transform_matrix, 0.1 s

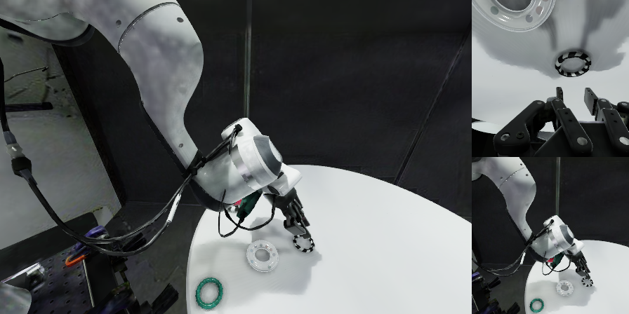R 618 -306 67, 28 -52 -81, 86 50 -2, 36. Camera 254 -417 473, 60 64 -48, 72 -69 -1
matrix: -0.414 0.864 0.285 0.618 0.692 0.502 -0.518 -0.306 -0.591 -0.017 -0.807 0.067; gripper: 0.036

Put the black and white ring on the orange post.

matrix: -0.413 0.865 0.285 0.626 0.711 0.502 -0.492 -0.312 -0.569 -0.001 -0.823 0.049
